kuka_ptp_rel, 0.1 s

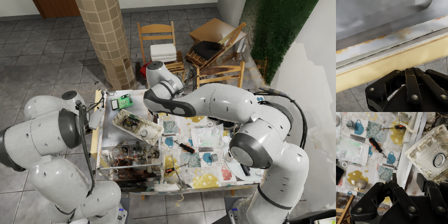R joints 41 18 3 -100 -1 115 26, 454 77 425, -5 -5 -100, -30 95 -3, 48. L joints 15 6 5 -145 2 150 -61, 434 507 280, -1 3 -100, -98 21 2, 0. Camera -137 34 1319, 56 1 -83, 0 -100 -1

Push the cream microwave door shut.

R: PTP_REL {A1 -1.07, A2 -0.37, A3 -0.12, A4 -1.26, A5 0.07, A6 0.45, A7 -3.39}
R: GRIP(48.4)
L: PTP_REL {A1 0.01, A2 0.00, A3 0.03, A4 -0.01, A5 -0.08, A6 -0.04, A7 -0.03}
